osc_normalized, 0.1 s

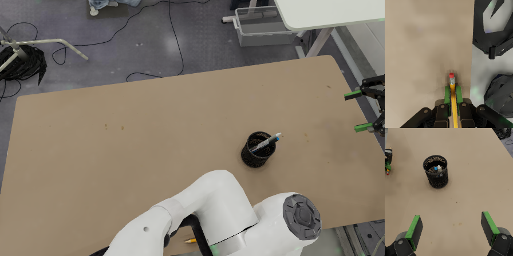R 465 -442 202, 15 78 -61, 98 -18 1, 82. L 242 -125 17, 0 14 -99, -100 1 0, 6. Camera 228 -1 752, 43 -7 -90, -16 -99 0

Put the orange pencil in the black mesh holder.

[0.000, 0.000, 0.000, 0.000, 0.000, 0.000, -1.00, 0.039, -0.035, 0.126, -0.078, 0.005, 0.000, 1.00]
